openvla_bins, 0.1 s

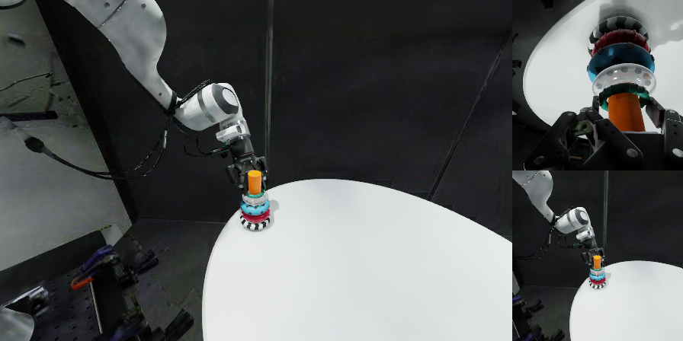R -5 63 607, 32 95 -3, 83 -26 49, 64. Camera 473, -1 -88 -48

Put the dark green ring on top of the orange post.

128 128 128 128 128 128 146
